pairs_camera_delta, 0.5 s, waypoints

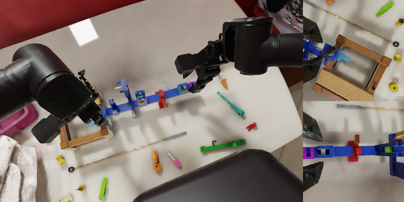R 135 -68 840, -28 31 91, -30 -93 23, 43. L -177 49 735, 1 25 97, -69 -70 18, 32. Camera 942, 0 -24 -97

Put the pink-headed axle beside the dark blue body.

R: position x=+0 y=+0 z=+0 grip=+1 | L: position x=-9 y=-1 z=-1 rotation rx=+0.1 ry=-0.8 rz=-0.5 grip=-1
